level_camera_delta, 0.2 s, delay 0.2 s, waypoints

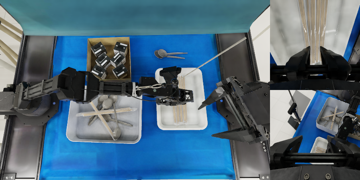R 192 459 44, -68 69 -27, -38 -1 93, 70. L 189 786 162, 39 92 4, 92 -39 1, 26. Camera 832, -1 96 26, 100 1 0

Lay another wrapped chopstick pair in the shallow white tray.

R500500501501500499500 L492475507500500500501
